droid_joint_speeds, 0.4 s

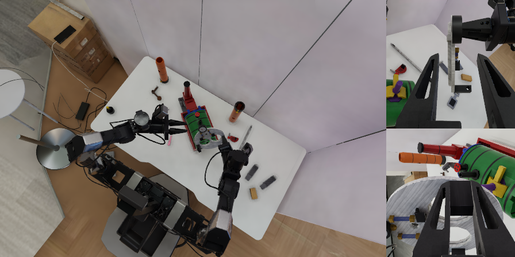R joints 14 102 -79 9 20 57, 422 -164 338, 70 52 -49, -14 -57 -81, 20. L joints -34 101 -70 -23 -23 -27, 359 10 404, 54 -83 -13, -70 -53 48, 37. Camera 165 -159 1323, 22 14 -97, 53 -85 0

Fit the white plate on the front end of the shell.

[0.00, 0.00, 0.00, -0.01, 0.00, 0.00, 1.00, -0.03, 0.08, -0.11, 0.03, 0.04, 0.00, 0.61]
